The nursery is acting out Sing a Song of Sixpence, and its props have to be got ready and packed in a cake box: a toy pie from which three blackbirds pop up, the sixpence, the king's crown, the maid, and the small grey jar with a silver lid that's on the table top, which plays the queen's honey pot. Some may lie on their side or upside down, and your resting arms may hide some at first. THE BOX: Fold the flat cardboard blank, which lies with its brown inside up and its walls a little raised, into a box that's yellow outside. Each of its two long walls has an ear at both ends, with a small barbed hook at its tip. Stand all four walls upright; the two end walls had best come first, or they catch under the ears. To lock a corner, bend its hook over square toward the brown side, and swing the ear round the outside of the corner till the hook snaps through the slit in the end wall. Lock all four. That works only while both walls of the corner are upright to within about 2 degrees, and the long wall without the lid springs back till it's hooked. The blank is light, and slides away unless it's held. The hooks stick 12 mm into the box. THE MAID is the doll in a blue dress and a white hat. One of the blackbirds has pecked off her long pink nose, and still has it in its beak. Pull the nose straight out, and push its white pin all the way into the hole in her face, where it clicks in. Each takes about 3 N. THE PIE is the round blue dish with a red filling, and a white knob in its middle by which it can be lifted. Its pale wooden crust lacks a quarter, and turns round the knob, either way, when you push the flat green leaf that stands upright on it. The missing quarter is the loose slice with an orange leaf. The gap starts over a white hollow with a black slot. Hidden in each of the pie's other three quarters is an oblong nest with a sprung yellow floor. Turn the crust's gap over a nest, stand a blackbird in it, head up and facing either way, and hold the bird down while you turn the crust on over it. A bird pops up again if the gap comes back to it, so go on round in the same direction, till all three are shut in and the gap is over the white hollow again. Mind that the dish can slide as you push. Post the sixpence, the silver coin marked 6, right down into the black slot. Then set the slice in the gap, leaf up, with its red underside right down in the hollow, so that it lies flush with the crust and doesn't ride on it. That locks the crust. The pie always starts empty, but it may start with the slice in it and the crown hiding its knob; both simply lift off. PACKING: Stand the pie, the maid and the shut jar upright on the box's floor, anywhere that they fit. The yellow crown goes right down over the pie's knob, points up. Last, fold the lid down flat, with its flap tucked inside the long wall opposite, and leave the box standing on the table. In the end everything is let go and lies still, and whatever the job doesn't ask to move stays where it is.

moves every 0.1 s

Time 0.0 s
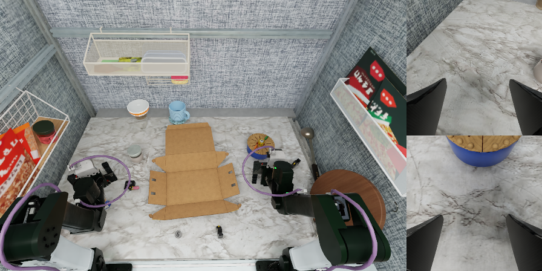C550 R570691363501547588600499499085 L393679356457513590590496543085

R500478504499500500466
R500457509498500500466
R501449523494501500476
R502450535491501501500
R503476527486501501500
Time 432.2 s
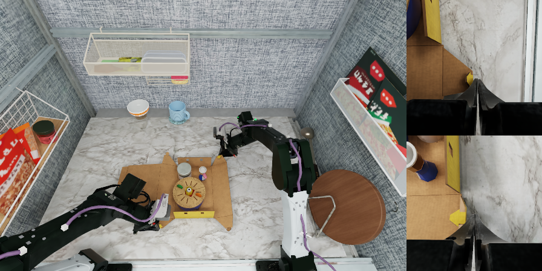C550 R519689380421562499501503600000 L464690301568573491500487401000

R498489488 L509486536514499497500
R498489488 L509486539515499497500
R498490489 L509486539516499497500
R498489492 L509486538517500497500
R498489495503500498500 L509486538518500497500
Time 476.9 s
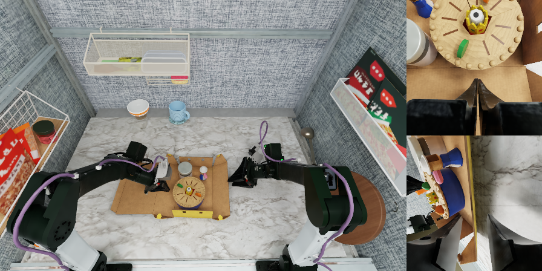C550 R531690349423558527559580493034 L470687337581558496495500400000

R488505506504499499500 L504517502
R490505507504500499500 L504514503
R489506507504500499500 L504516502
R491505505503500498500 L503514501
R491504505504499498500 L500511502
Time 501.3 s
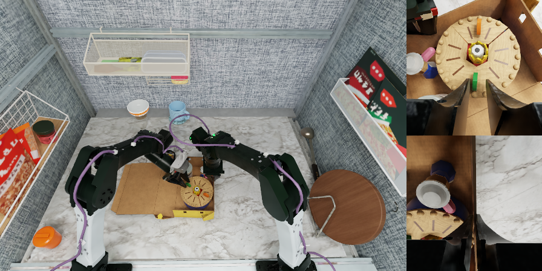C550 R514687351509597524600492496004 L487683341578550462455501411021

L500508500
L500503500
hold
hold
hold
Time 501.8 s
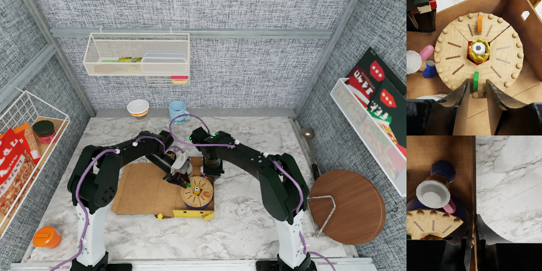C550 R514687351509597524600492496004 L488684341578550462455501411021

L501499501500500500478
L502499502500500500478
L501499502500500500488
L501499502500500500494
L499499502500500500494
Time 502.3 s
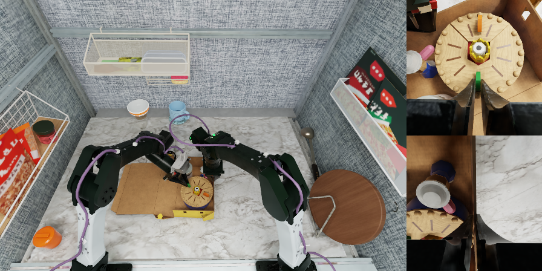C550 R514687351509597524600492496004 L488684342578550462455501411007

L497499501500500500494
L496499501
L494499501
L492498500
L490498500
L492498500
L493499500
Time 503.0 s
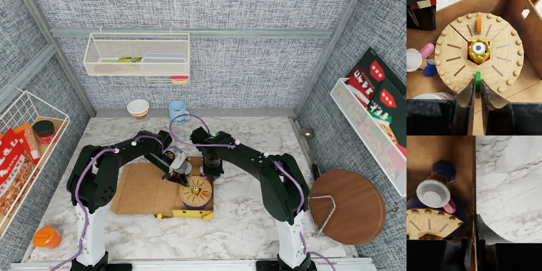C550 R513687351508597525600493496004 L486684342578550462455501411007

R502499500 L495499499
R502499500 L495498499
R502499500 L495499499
R502499499 L495499499
R502499499 L495499499
R502499500 L495499499
R502499500 L495499499
R502499500 L496499499
R502499500 L498499498
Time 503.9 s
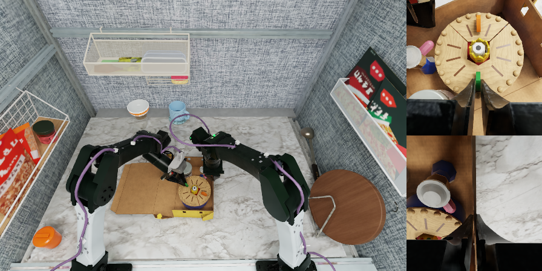C550 R513687351508597525600493496004 L485684342578550462455502411007

R502499500 L500499498
R502499500 L500499498
R502499500 L500499498
R502499500 L500499498
R502499500 L500499498
R502499499 L500499498
R502499500 L500499498
R502499500 L500499498
R502499500 L500499498
R502499500 L500498498
R502499500 L500499498
R502499500 L500499498
R502499500 L500499498
R502499500 L500499498
R502499500 L500499498
L500499498
R502500499 L499499497
R502499500 L498499496
R502500499 L498499495
R502500500 L497499494
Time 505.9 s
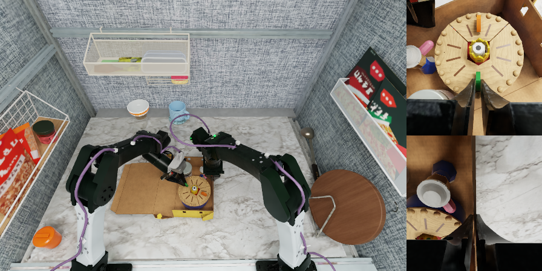C550 R513687351507596525600494496004 L485684342578549462455502411007

R502500499 L497499494
R502499500 L497499495
R502499500 L497499496
R502499500 L497499496
R502500499 L497499496
R502500500 L497499496
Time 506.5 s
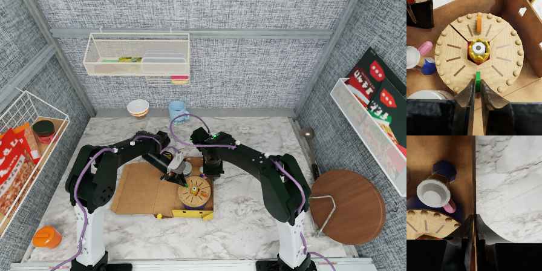C550 R513687351507596525600494496004 L485684341578549462455502411007

L497499496
L498499497
R502499499 L499499498
R502500499
hold
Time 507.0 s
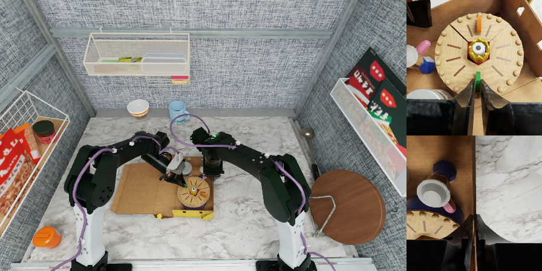C550 R513687351507596526600494496004 L484684341578549462455502411007

hold
R502500499
R502500499
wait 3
R502500500
hold
hold
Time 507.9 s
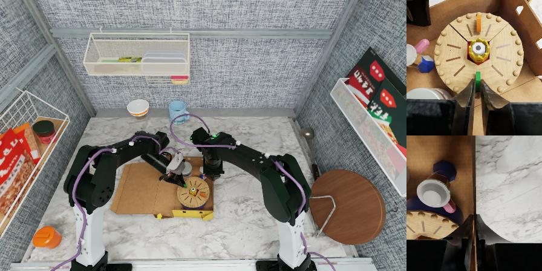C550 R513687351507596526600494496004 L484684341578550462455501411007

hold
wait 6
L501499500500500500518
L501498500500500500518
L499491501500500500516
L499484506
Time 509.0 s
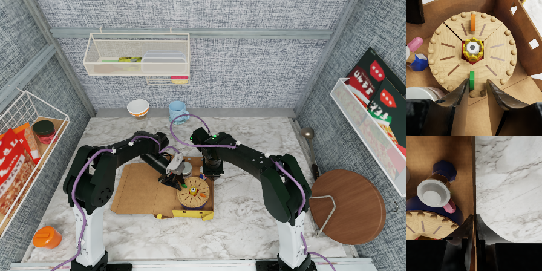C550 R513687351507596526600494496004 L483684339576551460456496410023

L500475508503499497500
L501467508504499496500
L512468497505495494500
L523473487506491492500
L532480479507487490500
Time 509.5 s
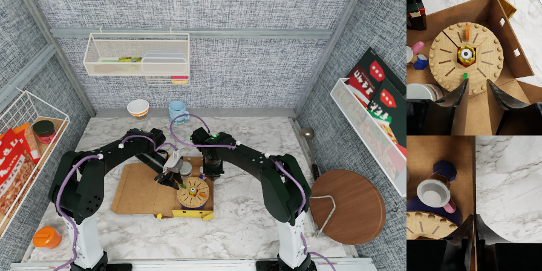C550 R513687351507596526600494496004 L482675334578552465462495408023

L543485479508486490500
L548487485509485491500
L547489494509484492500
L544492497508483497500
L541494499507483500500
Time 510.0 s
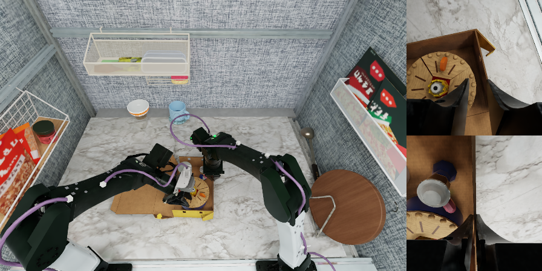C550 R513687351507596526600494496004 L493673318581554478476496403023

L537494500507484501500
L529495505507488500500
L524496507506489500500
L523496508506491499500
L523497504506493499500
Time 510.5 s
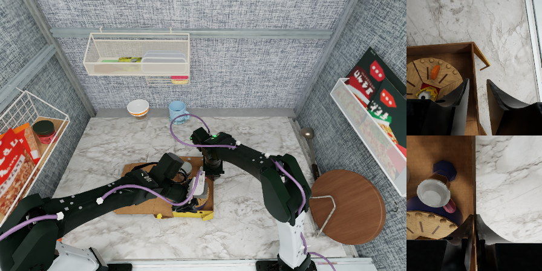C550 R513687351507596526600494496004 L498674314578562489490494401023

L523495503507494498500
L521494504507495497500
L520494505507496497500
L520494505507497496500
L521494505507497496500
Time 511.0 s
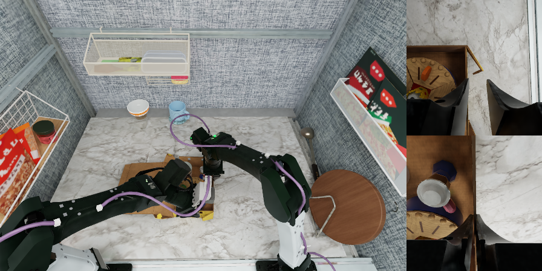C550 R513687351507596526600494496004 L500675311574567493497494400023

L521493505507498496500
L520492507507499494500
L519490510507500493500
L518490511507500492500
L518489511507501492500
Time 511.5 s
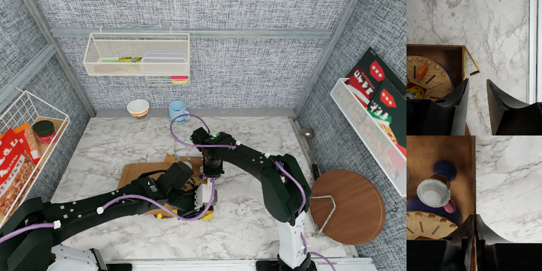C550 R513687351507596526600494496004 L501676310572569496500494400023

L518489510507502492500
L519489510507502492500
L519489510507502492500
L519489509507502492500
L519489509507503491500
L519489509507503491500
L519489509507503491500
L519489509507503491500
L519489509507503491500
L519489509507503491500
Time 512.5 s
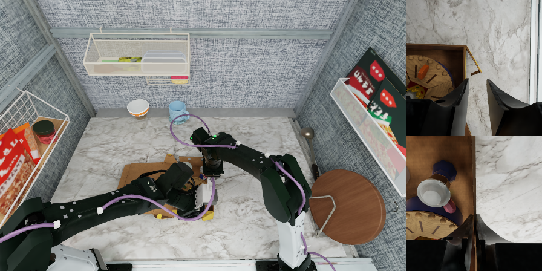C550 R513687351507596526600494496004 L501676310572569497501495400023

L518489509507503492500
L517490508506503492500
L514492507505502494500
L512493507504502494500
L511494506504502495500
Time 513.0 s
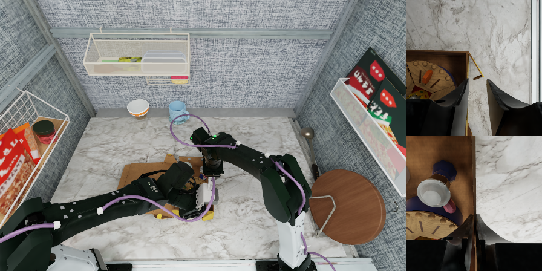C550 R513687351507596526600494496004 L503675311574567498500497400023

L511494506504502495500
L511494506504502495500
L511494506504502495500
L511494506504502495500
L511494506504502495500
L511494506504502495500
L510495505503502496500
L507497503502502497500
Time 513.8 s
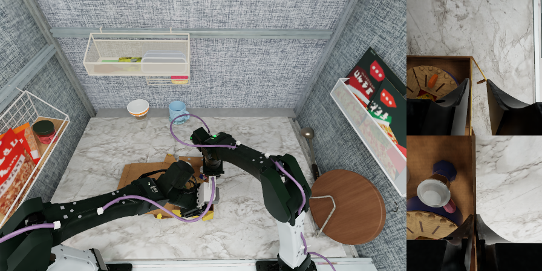C550 R513687351507596526600494496004 L504673312576565499499500400023

L505499501
L504499501
L503500500
L503500500
L502500500
L502500500
L502500500
L502500500
L502500500
L502500500
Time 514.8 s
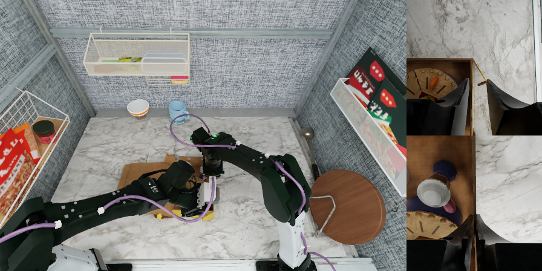C550 R513687351507596526600494496004 L505674312577564499498500400023

L502500501
L502499501
L502498501
L502497501
L502497501
L501497501
L501497501501500499526
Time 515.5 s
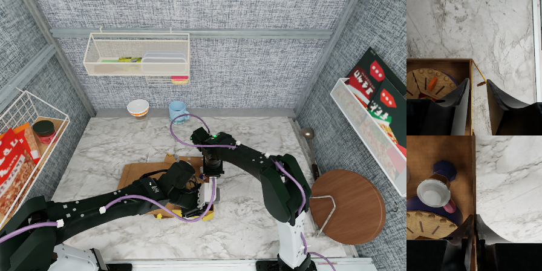C550 R513687351507596526600494496004 L505674312576565498498500400027

L501497501501500499526
L501497501501500499518
L501497501
L501497501
L501498501
L501498501
L503503501
L504509501
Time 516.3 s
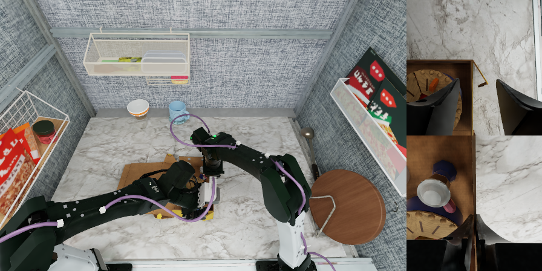C550 R513687351507596526600494496004 L506674312577564499498501400049

L506514500
L505519500
L502517498
L500518498
L499517498498498502500
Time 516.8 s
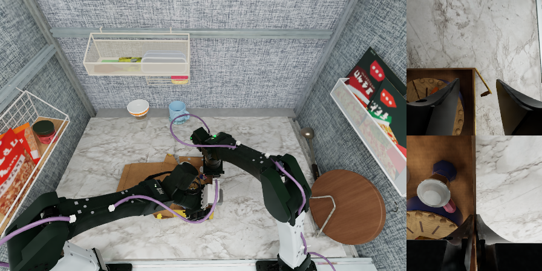C550 R513687351507596526600494496004 L509677313578562498496502400049

L498516498498498502500
L497518498498498503500
L497518497498498503500
L497516497498498503500
L497517497498498503500
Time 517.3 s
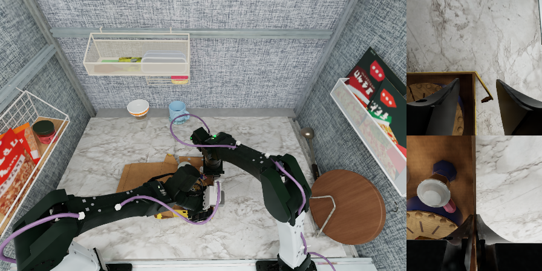C550 R513687351507596526600494496004 L510680313578562498495502400049

L496517498498497503500
L496516498498497503500
L495515498498497503500
L494512498498497503500
L493511498498497503500
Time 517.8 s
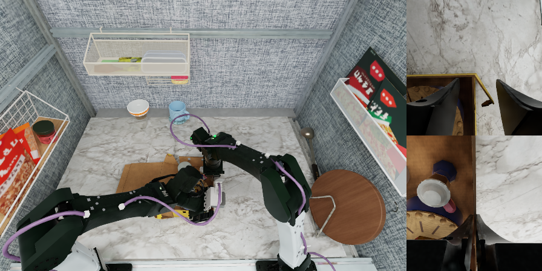C550 R513687351507596526600494496004 L511681313578562497495502400049

L493511498498497503500
L493511498498497503500
L493511498498497503500
L493511498498497503500
L492511497498497503500
